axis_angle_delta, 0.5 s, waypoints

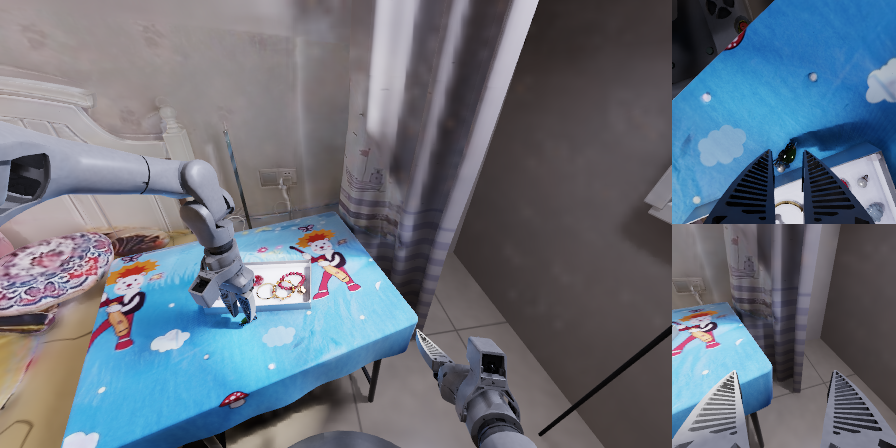R 390 -227 105, 88 -12 -47, -13 -99 0, 119. L 499 276 43, 0 -1 -100, 34 94 -1, 39. Base. Camera 48 27 670, 81 0 -59, 0 -100 0

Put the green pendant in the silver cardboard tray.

right position: 0.0 0.0 0.0; rotation: 0.35 0.92 -0.17 0.1
left position: -0.1 0.1 -2.7; rotation: 0.74 0.42 -0.52 0.2; gripper: 4.1
base: 0.0 0.0 0.0
